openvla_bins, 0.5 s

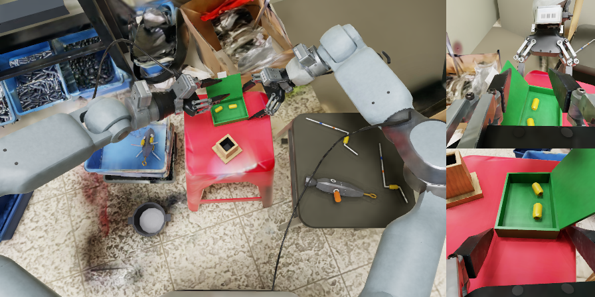R 60 -121 939, -76 43 48, -32 -90 30, 84. L -2 -155 845, 84 -32 44, 46 84 -27, 44. Camera 1285, -1 -31 -95

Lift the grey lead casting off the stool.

168 129 99 129 141 147 213 136 158 102 140 158 132 114
